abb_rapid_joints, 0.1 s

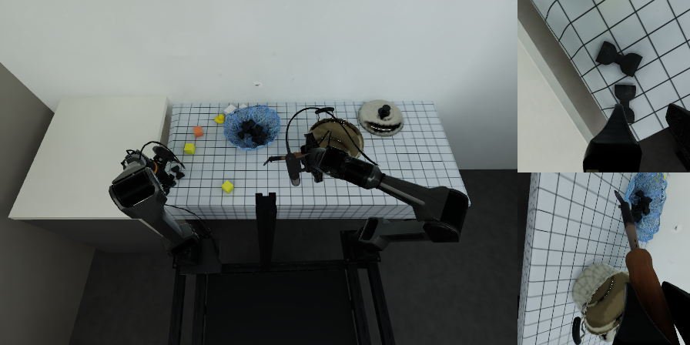R joints 57 71 -59 -30 57 -35, 228 -98 279, 57 16 -81, 78 21 59, 30. L joints 30 94 -44 -18 38 76, 263 407 75, 21 -10 -97, -54 -84 -2, 50. Camera -197 43 1008, 46 1 -89, -3 -100 -2
T_ROB_R: MoveAbsJ [57.4,71.3,-59.4,-29.5,57.1,-35.4], vmax, fine, tool0;
T_ROB_R: g_MoveTo 29.7;
T_ROB_L: MoveAbsJ [30.2,93.9,-44.4,-18.0,37.6,76.2], vmax, fine, tool0;
T_ROB_L: g_MoveTo 49.8;

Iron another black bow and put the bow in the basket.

T_ROB_R: g_MoveTo 0.0;
T_ROB_L: MoveAbsJ [34.3,95.0,-43.9,-18.7,38.9,80.3], vmax, fine, tool0;
T_ROB_L: g_MoveTo 50.5;
